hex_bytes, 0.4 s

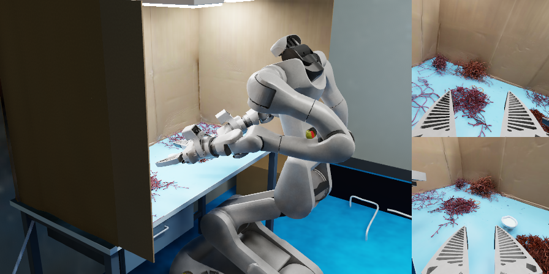R -40 721 1803, -86 49 -13, -15 0 99, 62. L -149 649 1588, -76 35 55, 47 -31 83, 119. Camera 819, 0 34 94, 100 0 0

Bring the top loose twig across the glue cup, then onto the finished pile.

84A6509959087CB76F8B680080080080080080002F
